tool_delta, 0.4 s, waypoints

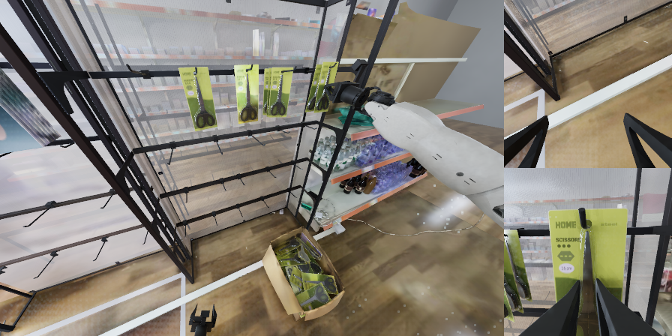R 325 70 688, -42 -17 89, 90 2 43, 19. L -278 1110 196, -13 37 92, 96 28 2, 89. Base. Head -9 35. Camera 1257, -1 58 81, 100 1 0

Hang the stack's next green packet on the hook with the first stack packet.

R497501511500515499481 L501500500500500500500 B500500500 E500500
